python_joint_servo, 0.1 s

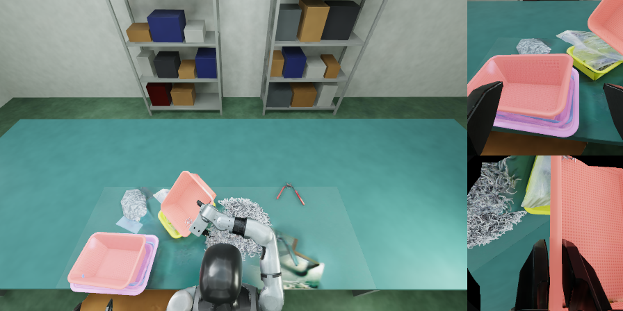R joints -130 -21 70 17 0 19 82, 306 110 279, 43 24 -87, 39 82 42, 9. L joints 76 22 97 4 -76 21 -81, -27 397 319, 95 16 -27, 15 -99 -6, 82. Camera -75 -26 1082, 66 3 -75, 4 -100 0
right.servo_j([-2.268, -0.366, 1.218, 0.288, -0.004, 0.339, 1.431])
right.gripper.move(0.009)
left.servo_j([1.325, 0.377, 1.691, 0.066, -1.331, 0.362, -1.407])
left.gripper.move(0.082)

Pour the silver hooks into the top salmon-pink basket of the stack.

right.servo_j([-2.280, -0.360, 1.223, 0.301, -0.007, 0.342, 1.433])
right.gripper.move(0.000)
